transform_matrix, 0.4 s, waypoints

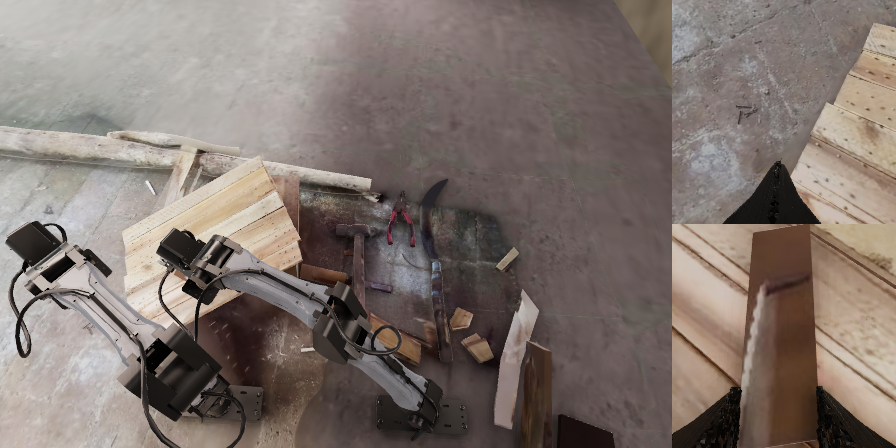R 228 274 147, 26 33 -91, 91 -39 12, 40. L 176 500 226, 30 43 -85, 82 -58 0, 0. Camera -144 -28 977, 55 2 -83, 6 -100 2
right matrix: 0.319 0.911 0.259 0.228 0.858 -0.394 0.328 0.274 0.401 0.118 -0.908 0.147; gripper: 0.040
left matrix: 0.492 0.818 0.297 0.176 0.697 -0.575 0.429 0.500 0.522 -0.004 -0.853 0.226; gripper: 0.000

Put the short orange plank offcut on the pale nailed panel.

right matrix: 0.315 0.910 0.270 0.231 0.853 -0.396 0.340 0.276 0.416 0.123 -0.901 0.150; gripper: 0.073
left matrix: 0.490 0.816 0.305 0.176 0.689 -0.577 0.439 0.499 0.534 -0.004 -0.845 0.230
